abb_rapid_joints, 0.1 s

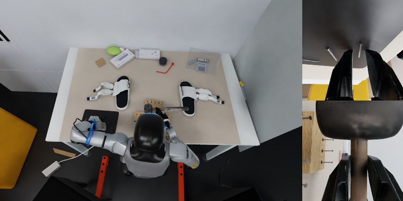R joints -5 -33 39 -37 -71 19 14, 274 -23 105, 84 53 -7, 6 3 100, 20. L joints -60 108 -101 -26 -7 44 -42, 117 387 15, -11 42 -90, -96 -27 -1, 16. Camera -175 -16 1037, 48 3 -88, 10 -99 2
T_ROB_R: MoveAbsJ [-5.5,-33.0,39.4,-37.1,-70.8,18.9,14.4], vmax, fine, tool0;
T_ROB_R: g_MoveTo 19.6;
T_ROB_L: MoveAbsJ [-60.4,107.5,-101.0,-25.8,-7.3,43.7,-42.5], vmax, fine, tool0;
T_ROB_L: g_MoveTo 16.2;

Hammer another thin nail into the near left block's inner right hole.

T_ROB_R: MoveAbsJ [-5.5,-33.0,39.4,-37.2,-70.9,18.9,14.4], vmax, fine, tool0;
T_ROB_R: g_MoveTo 0.0;
T_ROB_L: MoveAbsJ [-60.3,107.2,-101.2,-25.6,-7.2,43.2,-42.8], vmax, fine, tool0;
T_ROB_L: g_MoveTo 0.0;
